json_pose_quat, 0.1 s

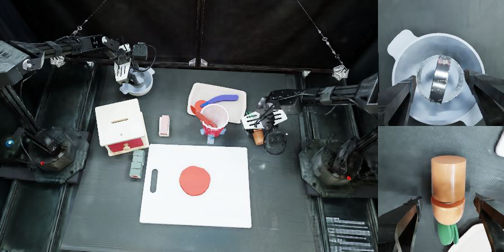R 135 -231 26, -1 0 -100, -28 96 0, 60. L 315 228 71, 4 -42 -90, -100 -8 -1, 55. Camera -310 3 958, 43 2 -90, 5 -100 1
{"right": {"position": [0.135, -0.231, 0.026], "rotation": [0.004, 0.141, -0.990, -0.001], "gripper": 0.060}, "left": {"position": [0.315, 0.228, 0.071], "rotation": [0.145, 0.718, -0.661, 0.163], "gripper": 0.055}}

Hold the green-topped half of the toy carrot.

{"right": {"position": [0.139, -0.230, 0.021], "rotation": [0.004, 0.134, -0.991, -0.001]}, "left": {"position": [0.312, 0.229, 0.055], "rotation": [0.146, 0.717, -0.663, 0.158], "gripper": 0.014}}
